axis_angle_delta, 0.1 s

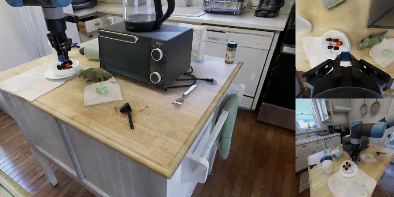R 514 196 115, -3 7 -100, -4 -100 -7, 30. Camera 10 -547 411, 71 44 -55, 51 -86 -4

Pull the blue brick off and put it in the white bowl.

position: -0.1 5.5 -0.1; rotation: -0.92 -0.37 0.09 4.2; gripper: 0.0
